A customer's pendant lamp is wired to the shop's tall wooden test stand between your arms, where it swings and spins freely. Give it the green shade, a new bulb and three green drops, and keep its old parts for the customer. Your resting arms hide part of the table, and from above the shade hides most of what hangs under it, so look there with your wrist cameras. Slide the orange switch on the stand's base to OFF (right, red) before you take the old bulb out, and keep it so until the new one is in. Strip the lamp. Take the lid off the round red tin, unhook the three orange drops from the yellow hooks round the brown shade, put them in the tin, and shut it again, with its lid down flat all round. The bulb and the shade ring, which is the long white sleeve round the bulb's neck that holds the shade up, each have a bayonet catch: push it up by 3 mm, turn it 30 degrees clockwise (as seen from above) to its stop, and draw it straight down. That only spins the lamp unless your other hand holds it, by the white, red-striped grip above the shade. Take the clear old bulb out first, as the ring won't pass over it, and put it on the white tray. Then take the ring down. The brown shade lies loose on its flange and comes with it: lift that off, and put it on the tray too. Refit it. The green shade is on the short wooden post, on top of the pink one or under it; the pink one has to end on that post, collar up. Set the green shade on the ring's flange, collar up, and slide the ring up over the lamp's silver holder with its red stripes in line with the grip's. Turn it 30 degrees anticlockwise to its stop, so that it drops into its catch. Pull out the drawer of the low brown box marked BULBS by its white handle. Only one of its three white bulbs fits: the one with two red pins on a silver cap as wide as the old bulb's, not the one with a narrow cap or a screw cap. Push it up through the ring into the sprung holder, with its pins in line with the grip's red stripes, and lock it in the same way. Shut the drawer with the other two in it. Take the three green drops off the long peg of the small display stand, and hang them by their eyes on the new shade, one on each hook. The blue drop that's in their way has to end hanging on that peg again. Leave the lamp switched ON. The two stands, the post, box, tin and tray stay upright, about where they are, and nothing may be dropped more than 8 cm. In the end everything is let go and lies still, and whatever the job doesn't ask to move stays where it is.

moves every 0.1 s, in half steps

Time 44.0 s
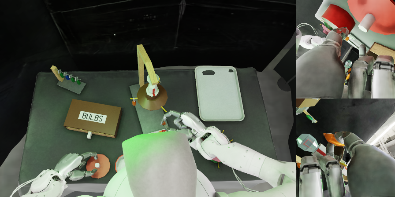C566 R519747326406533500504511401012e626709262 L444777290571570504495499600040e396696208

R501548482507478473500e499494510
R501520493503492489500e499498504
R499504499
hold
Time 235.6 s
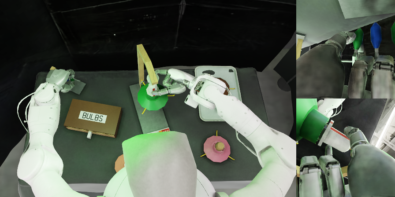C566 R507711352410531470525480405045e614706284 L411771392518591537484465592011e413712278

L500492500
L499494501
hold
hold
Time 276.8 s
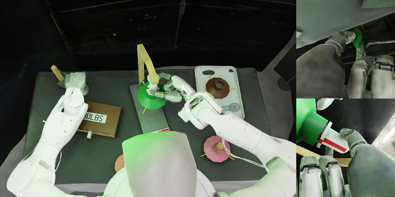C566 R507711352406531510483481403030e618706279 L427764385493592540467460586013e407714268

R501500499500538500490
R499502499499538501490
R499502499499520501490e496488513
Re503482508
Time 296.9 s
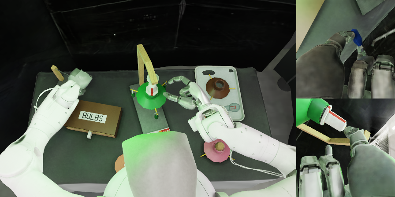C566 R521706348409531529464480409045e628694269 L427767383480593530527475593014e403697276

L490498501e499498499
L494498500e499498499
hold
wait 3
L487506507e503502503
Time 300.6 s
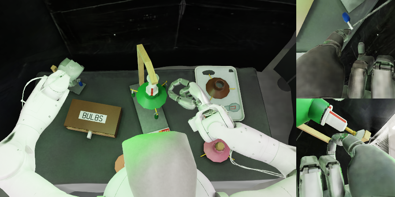C566 R521707348409531529464480409000e628694269 L421751386479593531527475593027e400689276

hold
hold
R504512501504500496500e501504496
R514546500513494487500e503512486
R524586493520486477500e507520473
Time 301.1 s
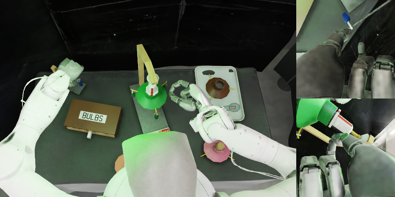C566 R523714348411535528467490406000e629696267 L421751386479593531527475593027e400689276

R528612480520482472500e507522467
R525612469514480472500e507518470
R517576472508486480500e506510480
R507532487503494491500e503504491
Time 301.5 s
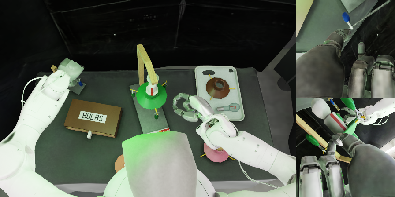C566 R528732343415547522477503403000e630699262 L421751386479593531527475593027e400689276

R501506499
hold
hold
hold
R496518499501496496500e497508503
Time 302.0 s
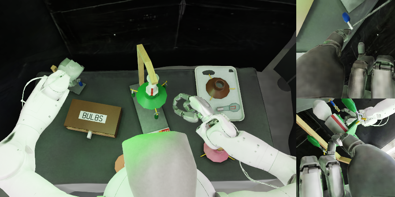C566 R528733343415548521478504402000e629700263 L421751386479593531527475593027e400689276

R489568494506480483500e486526511
R483630480505462469500e476546519
R483678458500452460500e466560520
R491696438494450460500e462562516
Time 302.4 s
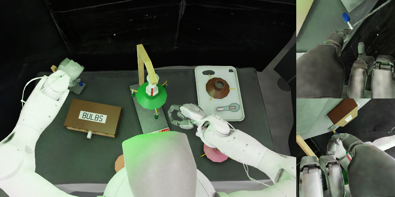C566 R525764336426568499509508401000e625709266 L421751386479593531527475593027e400689276

R502674432490456465500e466556509
R505612449490472476500e477536503
R501540479496490493500e492514500
R499506496
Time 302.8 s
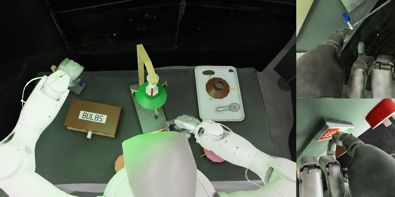C566 R526783328438576483526501404000e620716267 L421751386479593531527475593027e400689276

R500500500
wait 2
R473502496e490510507
R425506488e468530521
R414502485500498500500e463532523
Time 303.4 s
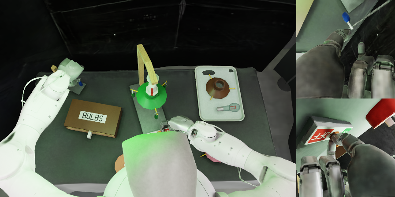C566 R517784326438577484526501404000e617719268 L421751386479593531527475593027e400689276

R453498490e479516513
R489498497
hold
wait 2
R517482506500500500540
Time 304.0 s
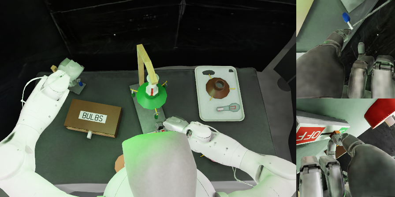C566 R514783326438576483527501404007e616720270 L421751386479593531527475593027e400689276

R534464511500500500540
R543460514500500500526
R541460512500500500506
R524478510
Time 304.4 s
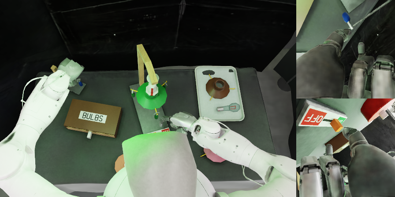C566 R521775328438576483527501404039e620715268 L421751386479593531527475593027e400689276

R506496503
hold
hold
hold
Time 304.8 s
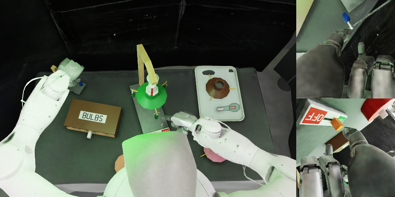C566 R521775328438576483527501404039e621714268 L421751386479593531527475593027e400689276

hold
hold
hold
hold
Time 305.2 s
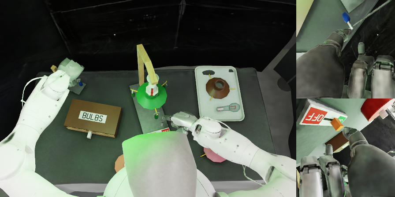C566 R521775328438576483527501404039e621714268 L421751386479593531527475593027e400689276

hold
hold
hold
hold
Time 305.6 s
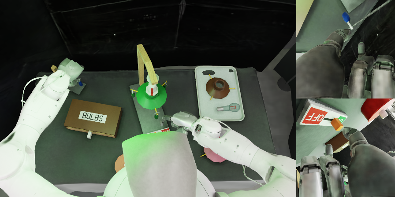C566 R521775328438576483527501404039e621714268 L421751386479593531527475593027e400689276

done
